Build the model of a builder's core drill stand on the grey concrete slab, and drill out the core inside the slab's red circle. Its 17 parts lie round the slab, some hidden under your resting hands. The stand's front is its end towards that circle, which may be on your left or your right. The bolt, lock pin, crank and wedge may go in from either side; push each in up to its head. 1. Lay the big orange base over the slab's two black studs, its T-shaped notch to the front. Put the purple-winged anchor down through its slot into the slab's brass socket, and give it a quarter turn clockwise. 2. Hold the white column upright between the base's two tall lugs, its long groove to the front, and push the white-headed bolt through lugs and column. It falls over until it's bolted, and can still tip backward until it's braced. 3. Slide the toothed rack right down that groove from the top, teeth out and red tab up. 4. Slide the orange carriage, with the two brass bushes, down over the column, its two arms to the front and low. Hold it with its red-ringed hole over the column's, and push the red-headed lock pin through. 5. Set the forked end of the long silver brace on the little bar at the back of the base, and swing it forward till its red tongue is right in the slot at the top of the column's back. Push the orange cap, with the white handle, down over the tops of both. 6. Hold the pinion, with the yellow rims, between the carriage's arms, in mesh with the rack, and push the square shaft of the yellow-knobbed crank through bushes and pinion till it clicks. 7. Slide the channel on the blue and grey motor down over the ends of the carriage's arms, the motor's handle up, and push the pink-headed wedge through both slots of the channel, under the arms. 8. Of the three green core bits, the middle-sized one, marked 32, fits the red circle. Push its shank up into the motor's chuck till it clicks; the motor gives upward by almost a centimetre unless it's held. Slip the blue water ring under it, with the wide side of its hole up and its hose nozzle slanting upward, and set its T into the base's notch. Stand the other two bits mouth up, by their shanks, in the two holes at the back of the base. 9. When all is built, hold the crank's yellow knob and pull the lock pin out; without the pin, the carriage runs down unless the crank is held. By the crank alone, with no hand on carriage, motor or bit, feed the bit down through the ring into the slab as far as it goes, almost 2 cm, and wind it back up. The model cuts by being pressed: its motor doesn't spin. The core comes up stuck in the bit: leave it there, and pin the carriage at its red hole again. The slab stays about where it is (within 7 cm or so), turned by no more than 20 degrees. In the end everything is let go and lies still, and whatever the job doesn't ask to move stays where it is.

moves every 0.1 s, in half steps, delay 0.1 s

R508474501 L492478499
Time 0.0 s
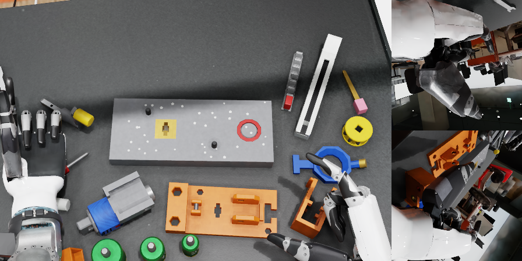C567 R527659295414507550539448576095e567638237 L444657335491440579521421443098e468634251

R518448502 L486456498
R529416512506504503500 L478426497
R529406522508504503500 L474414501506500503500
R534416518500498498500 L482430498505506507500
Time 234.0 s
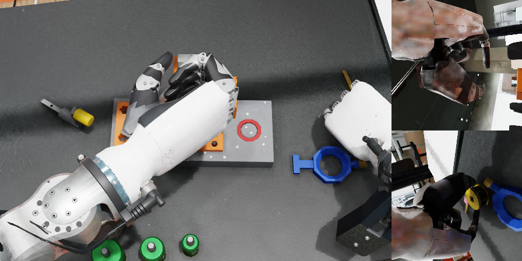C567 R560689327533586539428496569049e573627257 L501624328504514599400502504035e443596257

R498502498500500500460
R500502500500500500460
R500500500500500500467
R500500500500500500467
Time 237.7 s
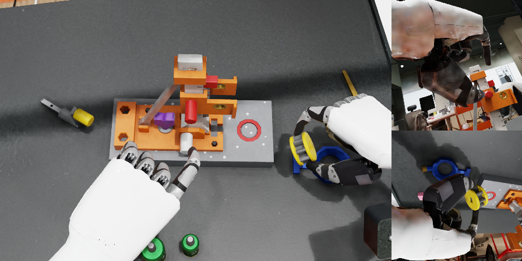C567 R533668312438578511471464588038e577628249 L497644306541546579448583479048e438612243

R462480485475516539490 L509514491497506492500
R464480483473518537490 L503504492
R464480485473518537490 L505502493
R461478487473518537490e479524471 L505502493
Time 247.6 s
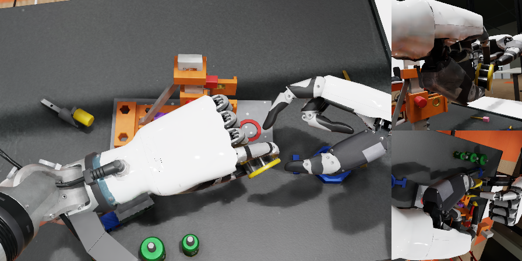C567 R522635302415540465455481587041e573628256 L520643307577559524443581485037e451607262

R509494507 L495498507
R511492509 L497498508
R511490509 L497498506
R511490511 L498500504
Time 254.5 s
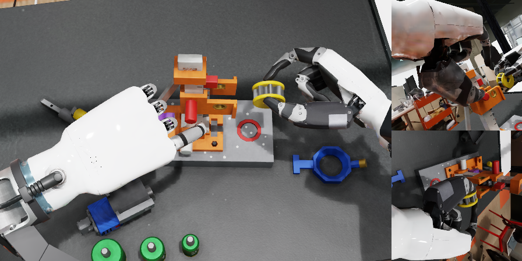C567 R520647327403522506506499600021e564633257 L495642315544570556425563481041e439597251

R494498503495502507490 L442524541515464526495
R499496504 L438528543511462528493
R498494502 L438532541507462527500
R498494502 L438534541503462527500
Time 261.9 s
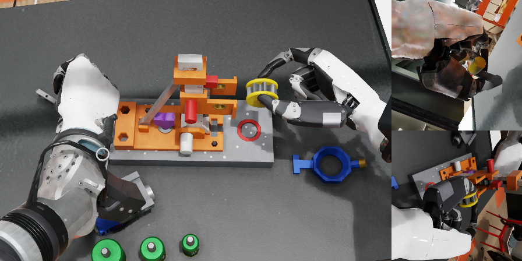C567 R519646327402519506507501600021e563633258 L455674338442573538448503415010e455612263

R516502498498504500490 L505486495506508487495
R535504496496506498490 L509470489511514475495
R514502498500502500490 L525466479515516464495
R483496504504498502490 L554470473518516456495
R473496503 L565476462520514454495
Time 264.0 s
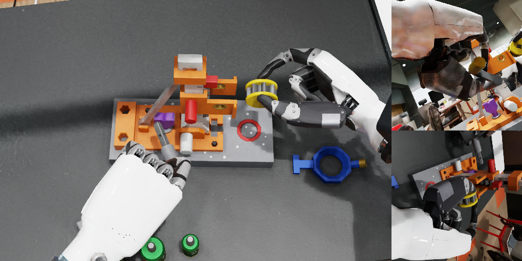C567 R519647327402520506507500600021e562633258 L494656310527556579432569475010e441617244

L542492471505530495495
L535492476502530496495
L535488480502530496495
L531488482500528498495
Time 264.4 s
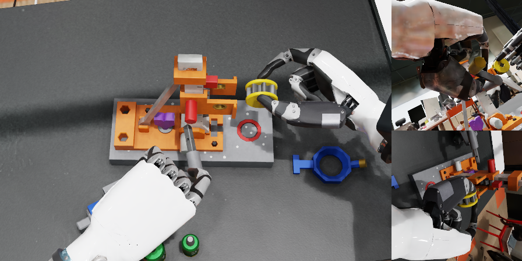C567 R519647327402520506507500600021e562633258 L500654308539552576429569489010e441615246

L524492489496520499495
L519492494496514499495e500496502
L516492498496512499495e500496502
L514488504498510500495
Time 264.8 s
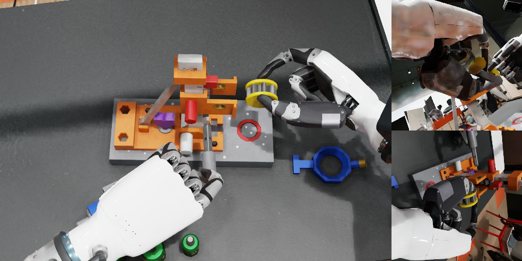C567 R519647327402520506507500600021e562633258 L503653307546553571427568496010e441613248

L511482509498508500495
L511484507498508500495
L511484507498506498495
L509488505
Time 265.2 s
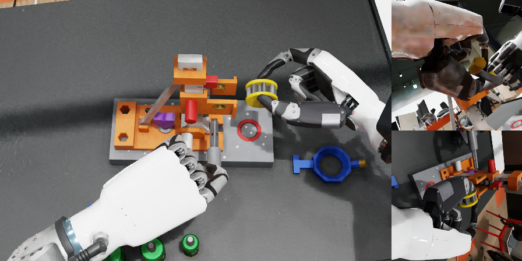C567 R519647327402520506507500600021e562633258 L504651309548554569424566501010e441612249

L508490501
L508492499499500494495
L508490501499500494495
L506490501
L506492499
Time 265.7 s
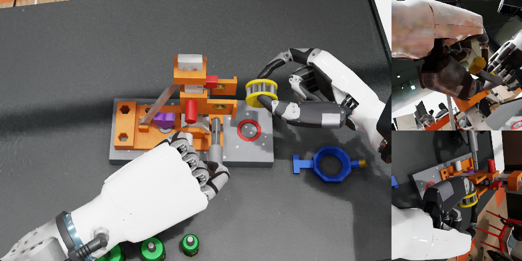C567 R519647327402520506507500600021e562633258 L505651309548554569424566501010e441611250

L506492499
L504496499
hold
hold
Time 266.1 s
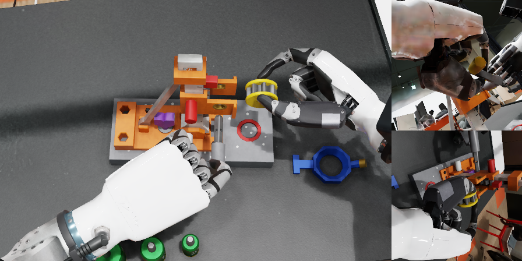C567 R519647327402520506507500600021e562633258 L505650309549553569426567501010e441611250

hold
R496500499
R492500499
R490498497
R490500497498500500490
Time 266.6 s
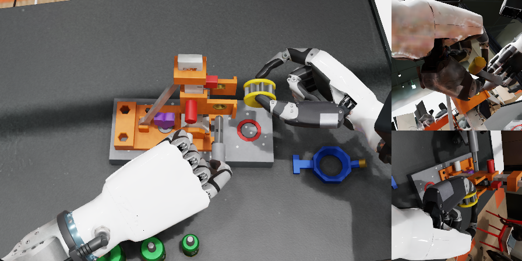C567 R518646327402519506506500600021e562633258 L505650309549553569426567501010e441611250

R492502497
R492504499
R496504498
R496504498
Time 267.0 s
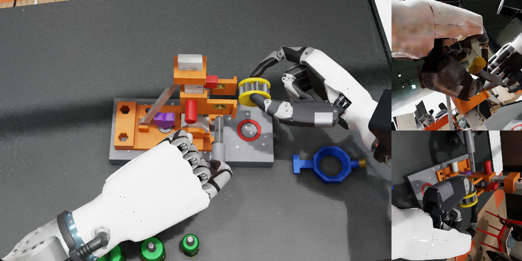C567 R517646327402519506507501600021e562633257 L505650309549553569426567501010e441611250

R496504498
R496504498
R498506498
R498504498
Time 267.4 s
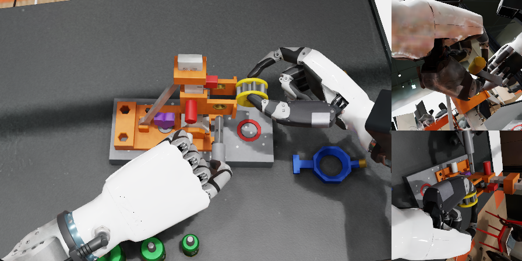C567 R516646327402519506507500600021e561634257 L505650309549553569426567501010e441611250

R498504498
R496504499
R496504499
R494504499
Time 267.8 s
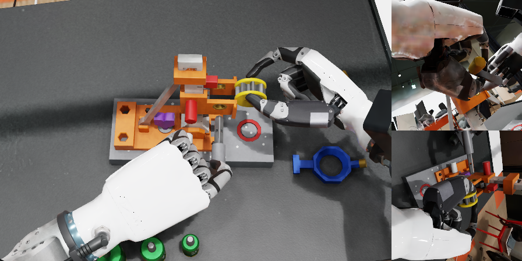C567 R515646327402519506507501600021e561634257 L505650309549553569426567501010e441611250

R496504499
hold
hold
hold
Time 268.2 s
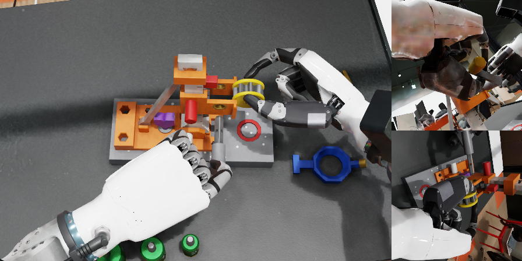C567 R515646327402520506507501600021e561634257 L505650309549553569426567501010e441611250

R498502500
R496502499
R492502501
R488502500
R486500500
R486500500
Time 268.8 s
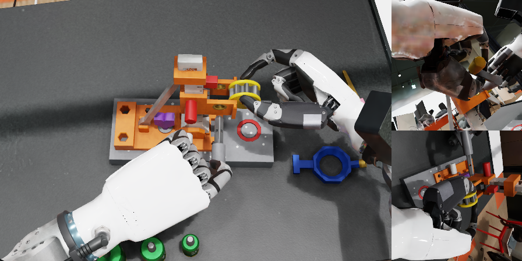C567 R513647327402520506507501600021e560634257 L505650309549553569426567501010e441611250

R486498500
R486498500
R486498500
R486498500
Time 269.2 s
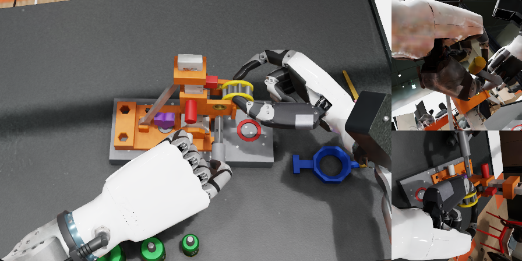C567 R511647327402520507507501600021e559634257 L505650309549553569426567501010e441611250

R486498502
R486496502
R484496502
R484496500
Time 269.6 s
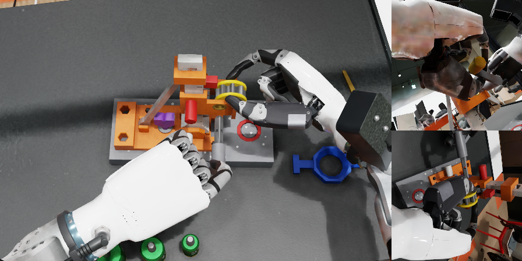C567 R509647327402520507507502600021e558635257 L505650309549553569426567501010e441611250

R486498500
R488498500
R490502501
R490502501
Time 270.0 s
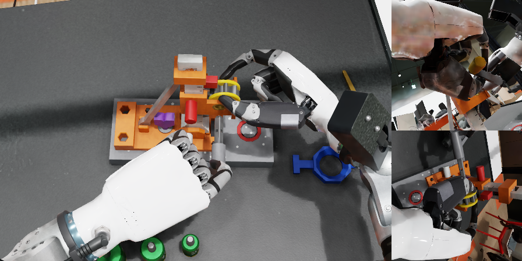C567 R507647327402520507507501600021e557635257 L505650309549553569426567501010e441611250

R492502501
R494500499
R496498499
R496498499
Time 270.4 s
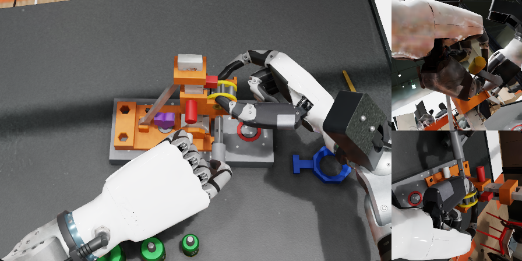C567 R507648327402520507507502600021e557635257 L505650309549553569426567501010e441611250

R496498499
R496498499
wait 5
L499500504
L501500508
L500500512
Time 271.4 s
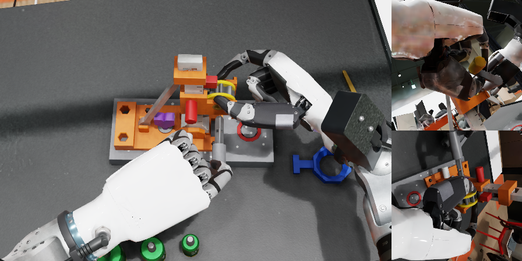C567 R506647327402520506507501600021e557635257 L506650309550554568426567501010e442612250

L498498516
L496496516
L496494516
L498494516
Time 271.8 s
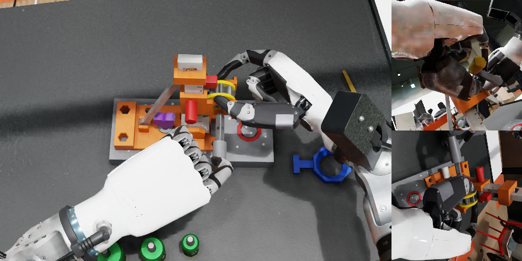C567 R506647327402520506507501600021e557635258 L506650311550554568426567501010e442612251

L498494514
L498496514
L498496514
L498494514
